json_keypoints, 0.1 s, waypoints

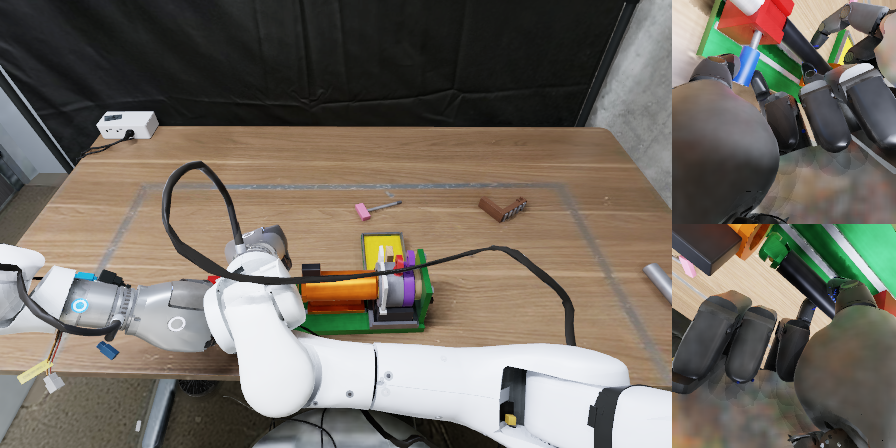R 418 152 87, 6 -14 -99, -100 -2 -6, 18, tips -54 -151 226, -52 -177 225, -27 -140 130, -8 -146 121, 9 -152 116. L 359 227 81, 67 2 -75, 4 -100 0, 14, tips -56 159 215, -57 183 216, -28 152 127, -8 158 118, 9 162 111. Camera 64 4 642, 67 3 -74, 2 -100 -2
{"right": {"points": [410.7, 168.1, 205.9, 437.2, 152.1, 88.4, 399.0, 151.3, 86.1], "thumb": [-53.8, -151.1, 225.7], "index": [-52.2, -177.4, 224.7], "middle": [-27.4, -139.9, 130.5], "ring": [-7.8, -146.3, 121.5], "little": [8.7, -151.8, 116.1]}, "left": {"points": [278.7, 224.5, 170.6, 359.3, 210.4, 81.1, 358.1, 244.0, 81.1], "thumb": [-55.7, 159.4, 215.4], "index": [-56.7, 182.8, 215.9], "middle": [-27.8, 151.9, 126.8], "ring": [-8.5, 157.5, 117.9], "little": [9.2, 162.2, 111.3]}}

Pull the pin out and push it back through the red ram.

{"right": {"points": [411.3, 168.1, 206.3, 429.0, 152.0, 88.2, 407.8, 151.6, 87.0], "thumb": [-54.1, -150.5, 225.9], "index": [-52.4, -177.8, 224.8]}, "left": {"points": [285.3, 224.8, 171.1, 365.8, 215.0, 81.9, 365.0, 239.8, 81.9], "thumb": [-55.7, 159.3, 215.5], "index": [-57.0, 183.3, 216.1], "middle": [-27.9, 151.9, 126.7], "ring": [-8.5, 157.6, 117.8]}}
